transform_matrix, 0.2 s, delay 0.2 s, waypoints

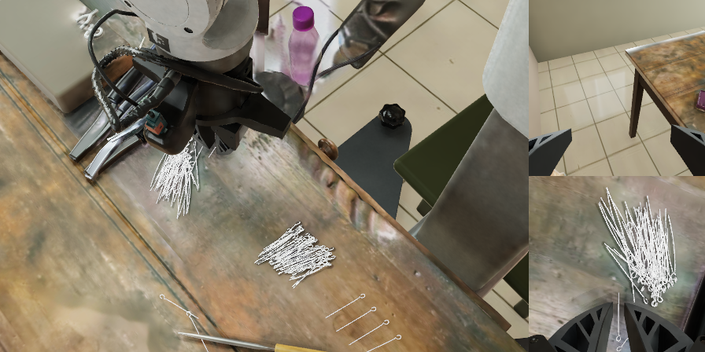R 182 -227 16, 1 -2 -100, 34 -94 2, 10. L 254 423 289, 76 -30 -58, -37 -93 -1, 90. Camera 356 36 538, -30 -34 -89, -75 66 0
right matrix: 0.940 0.342 0.009 0.182 0.342 -0.939 -0.018 -0.227 0.002 0.020 -1.000 0.016; gripper: 0.010
left matrix: 0.540 -0.369 0.757 0.254 -0.219 -0.929 -0.297 0.423 0.813 -0.005 -0.582 0.289; gripper: 0.090

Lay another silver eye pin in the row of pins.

right matrix: 0.939 0.344 0.009 0.181 0.344 -0.939 -0.023 -0.226 0.000 0.025 -1.000 0.013; gripper: 0.009
